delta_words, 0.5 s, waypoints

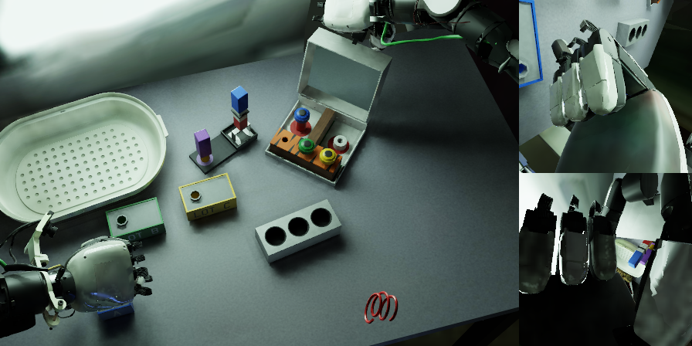R 174 849 760, -5 100 -7, 87 0 -50, 35, tips 41 103 69, 45 43 74, 24 75 5, 38 73 -10, 51 70 -25. L -239 953 358, 0 100 1, 96 0 28, 68, tips 32 -116 78, 34 -22 81, 22 -73 12, 37 -72 -1, 51 -71 -14. Camera 1008, 0 87 50, 100 0 0

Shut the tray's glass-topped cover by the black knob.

R right 0 tipaway 0 close 31t501492498i500508498r500500500 L right 0 tipaway 0 open 6t500501500i500499500r500500500
